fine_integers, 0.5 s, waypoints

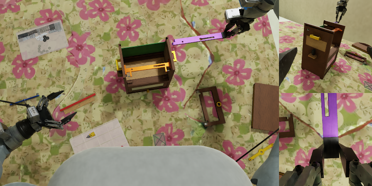R 588 -352 244, -5 26 -96, 99 14 -1, 24. L 312 249 292, 55 -84 -3, -82 -54 20, 100. Camera 97 6 1200, 26 0 -97, -2 -100 0
58844,-35171,24408,-19187,-22076,-2473,2371,31162,24874,29157,16810,-7051,14684,10027

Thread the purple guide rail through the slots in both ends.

58842,-33969,24344,-19174,-22089,-2527,0,31154,24873,29146,16801,-7062,14689,10104
